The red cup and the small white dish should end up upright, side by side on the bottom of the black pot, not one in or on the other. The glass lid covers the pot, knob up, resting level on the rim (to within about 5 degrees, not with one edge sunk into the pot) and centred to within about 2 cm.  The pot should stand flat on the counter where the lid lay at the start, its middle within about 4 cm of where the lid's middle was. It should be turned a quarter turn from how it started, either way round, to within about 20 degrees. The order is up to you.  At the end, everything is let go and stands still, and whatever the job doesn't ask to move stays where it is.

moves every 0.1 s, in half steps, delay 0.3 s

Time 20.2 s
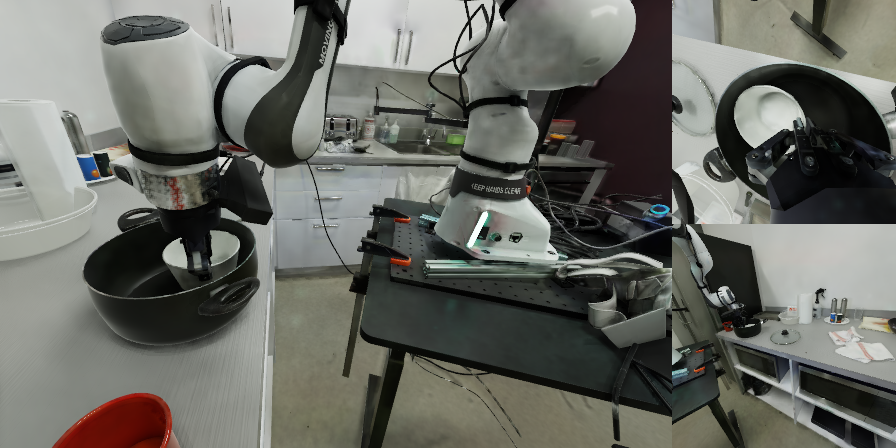C527 R449577339490597524539526412007e518425360

R496502499
R494502501
R496502502
hold
hold
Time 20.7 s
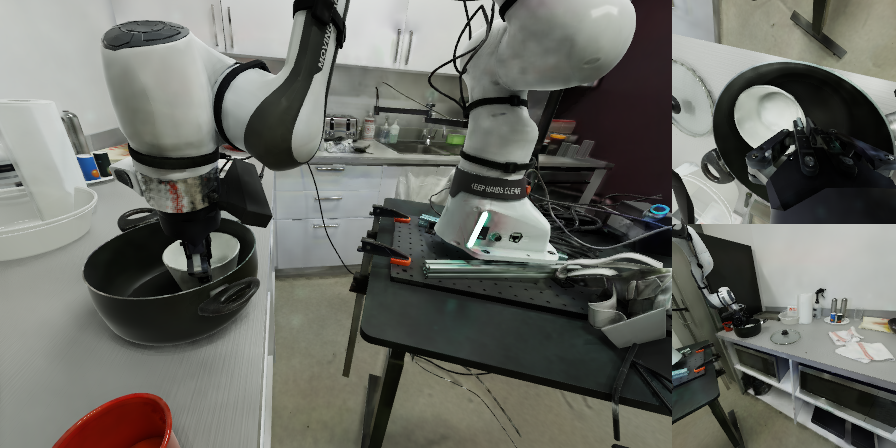C527 R449578339490597524539526412007e518425359

hold
hold
hold
R501500498500500500519
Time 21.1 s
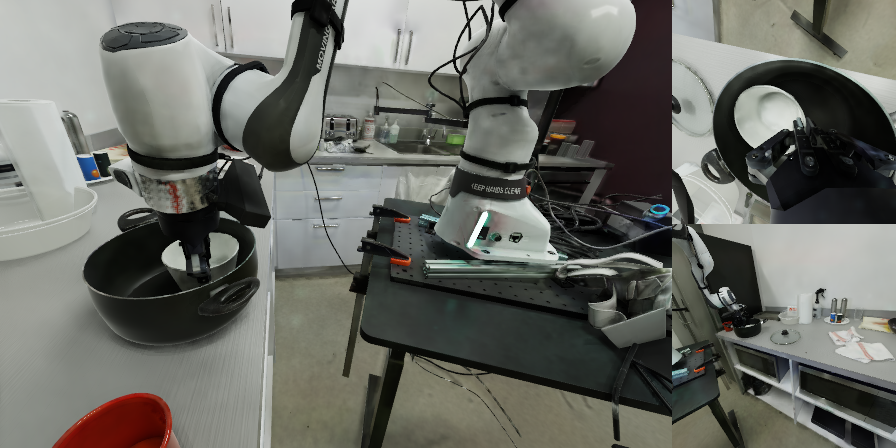C527 R448578339490597524539526412007e517426359

R501500498500500500519
R501500498500500500519
R503502500500500500510
R504502501
R504502501
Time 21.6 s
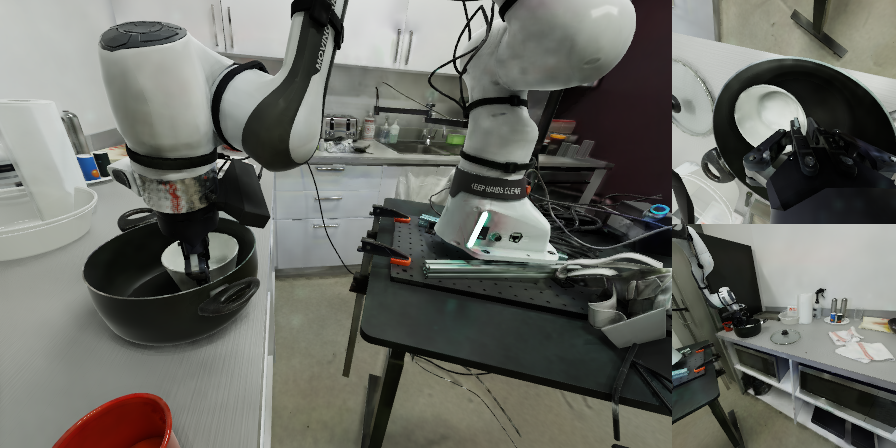C527 R448578339490597524539526412020e517426359

R504502501
R504502501
R504502501
R504502501
R504502501
hold
R504486498
R502472494
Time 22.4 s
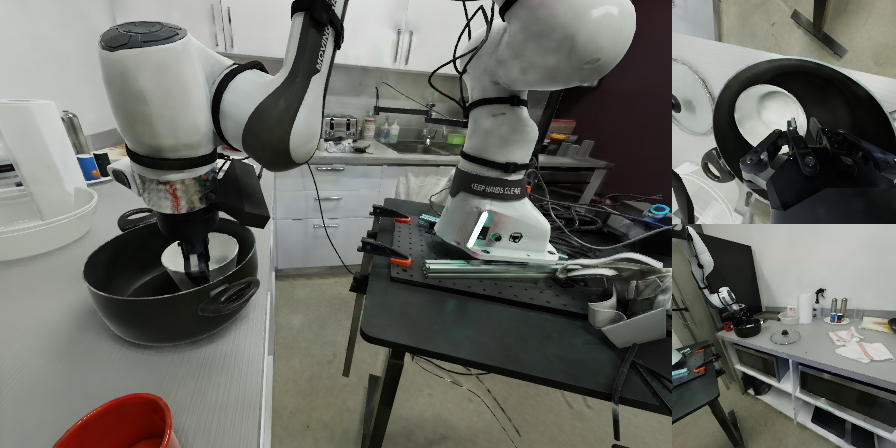C527 R448578339490597524539526412027e517426359

R505434488
R508396484
R517366473500496497500
R527348471499490494500
R536370460495478493514
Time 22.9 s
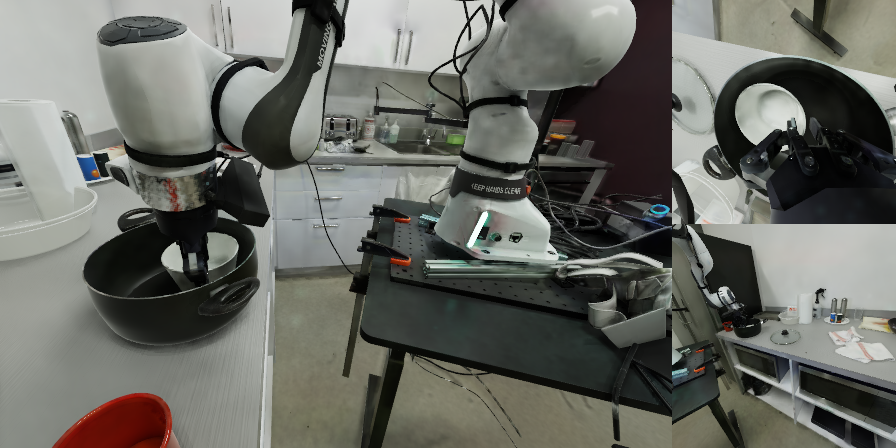C527 R447576337489597524538526411027e519424359

R544398451494468492514
R549442442489458491511
R551476433491454489500
R547496425488450490500
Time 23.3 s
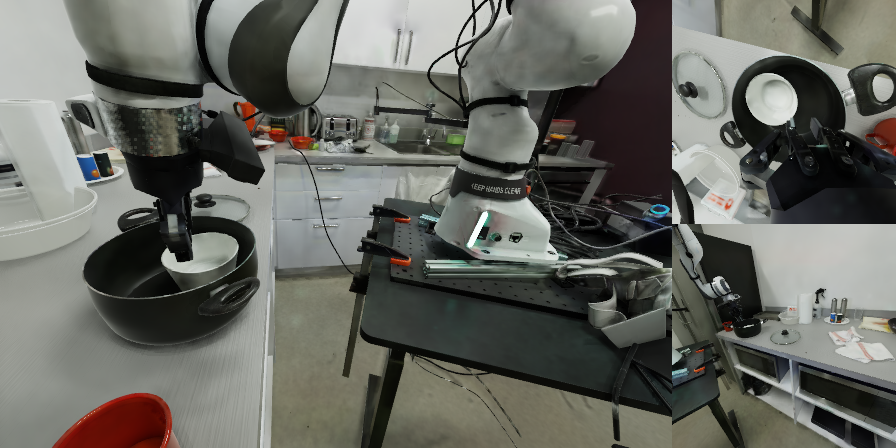C527 R448558330486597521543525413033e528416361

R540504418484448492500
R537506416484448492500
R532508415482448493500
R529510412482448493500
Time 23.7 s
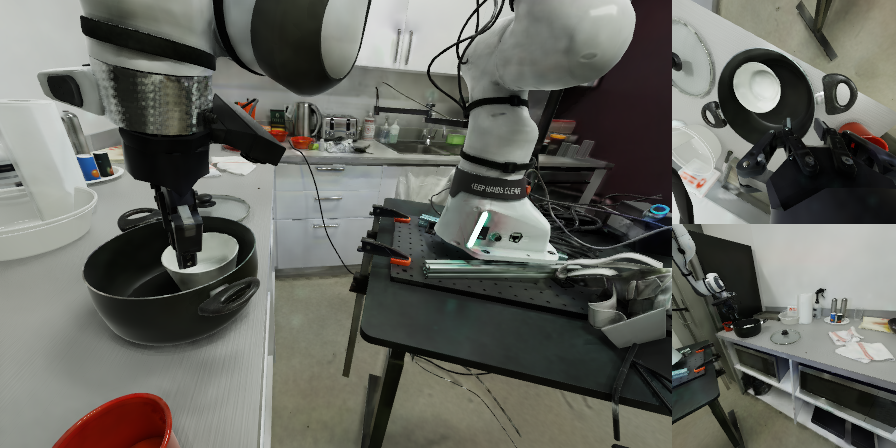C527 R454554319484598514562520424040e533413360

R529512409482448493500
R526514410484448492500
R526514410484448492500
R520516410482450493500
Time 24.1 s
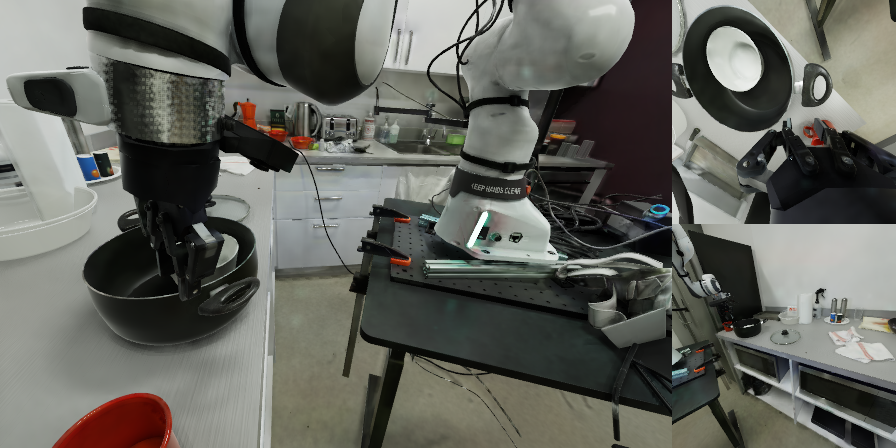C527 R459555305484599503579514441040e533414360

R514514415482454493500
R508514428487462494500
R502512439487468494500
R498510446488472495500
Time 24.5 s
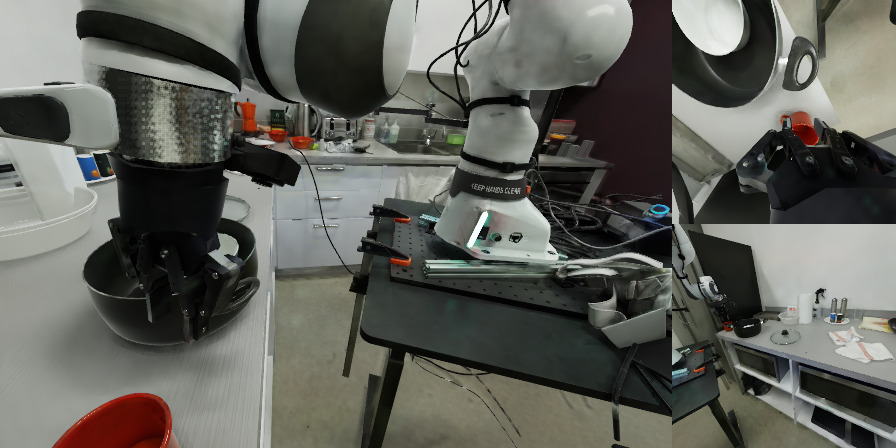C527 R465558293487599492592509462040e529416359

R497506453488476495500
R495504459490480497500
R495502465491484498500
R494500469493486496500
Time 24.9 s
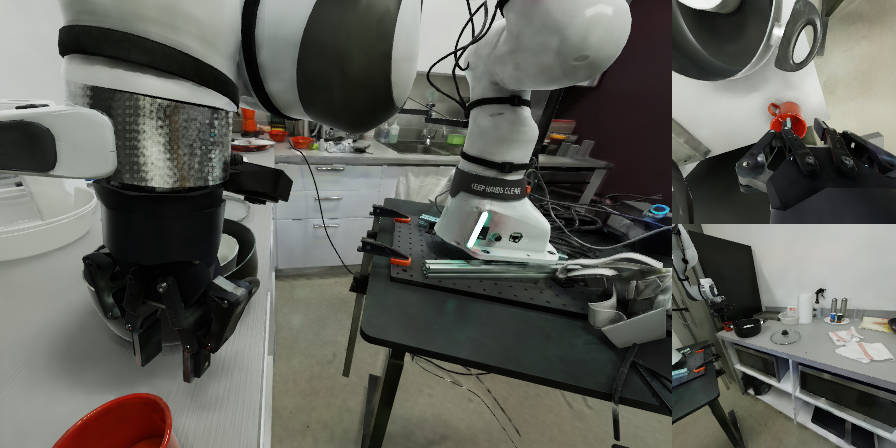C527 R467560285490599487597506476040e525419358

R495500472493486496500
R495498472493486496500
R495498472493486496500
R492498475494490498500
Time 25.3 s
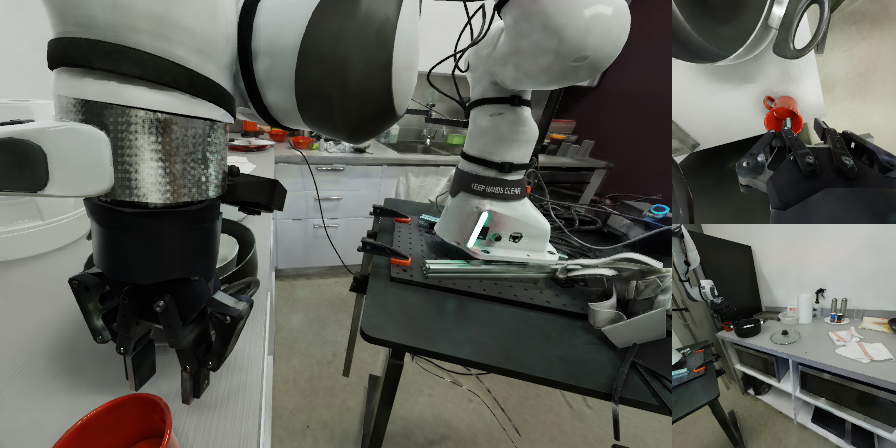C527 R468562281492598484598505483040e523421358

R491496479494492498500
R489494485494494498500
R490494487496494499500
R491492489496496499500
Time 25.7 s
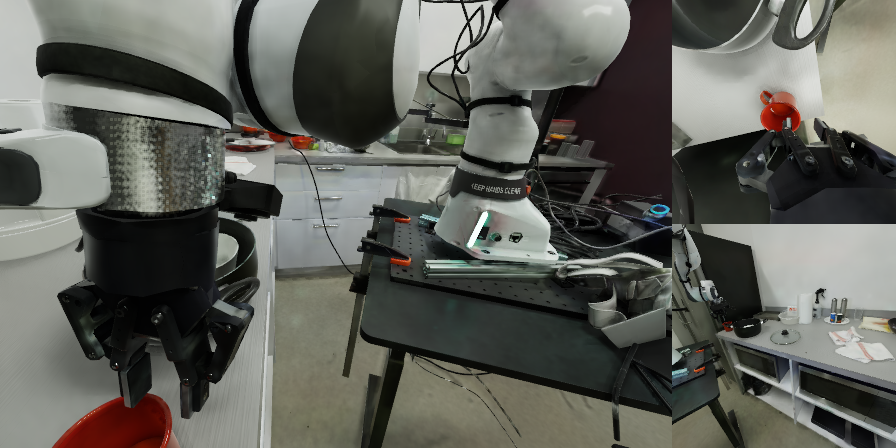C527 R469562279493598482599504487040e522422358

R491492489496496499500
R492494491
R494496495
hold
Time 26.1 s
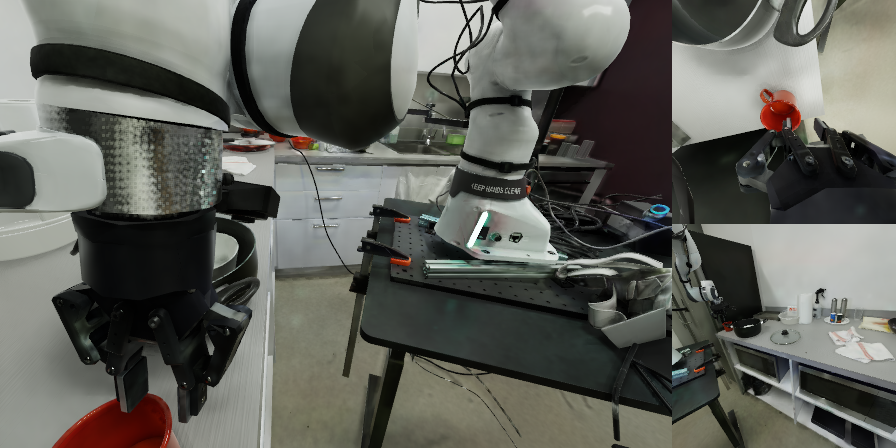C527 R468562278493598481599504488040e521422358

hold
hold
hold
hold
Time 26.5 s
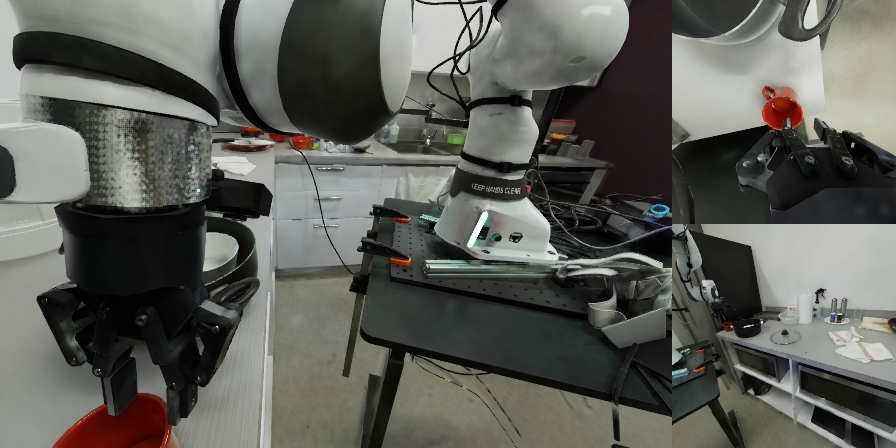C527 R467562277494598480599504489040e520423359

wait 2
R503514497
R505528494
R503546490
R499554486
R494554485
R493548486
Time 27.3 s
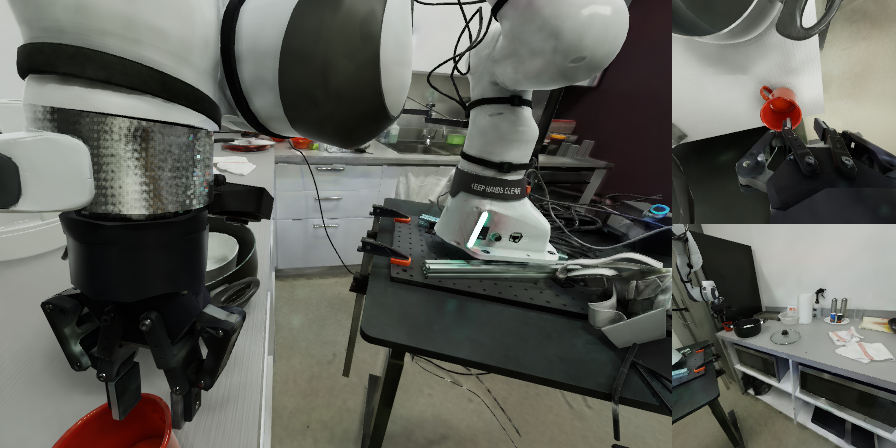C527 R468563277495598480599503490040e520424358

R492540488
R491532489
R489528491
R491524492
